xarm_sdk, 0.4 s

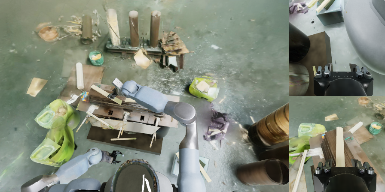R 634 239 698, 33 56 -76, 86 -51 0, 55. L 245 168 343, 11 -48 -87, -92 29 -27, 56. Camera 31 -25 1736, 49 1 -87, 2 -100 0
right.set_servo_cartesian([633.9, 238.9, 698.4, -180.0, -40.1, 59.5])
right.set_gripper_position(455)
left.set_servo_cartesian([245.4, 168.0, 343.4, -162.7, -24.1, -114.9])
left.set_gripper_position(459)

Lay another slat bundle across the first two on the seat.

right.set_servo_cartesian([636.2, 244.9, 669.5, -180.0, -40.1, 59.5])
right.set_gripper_position(465)
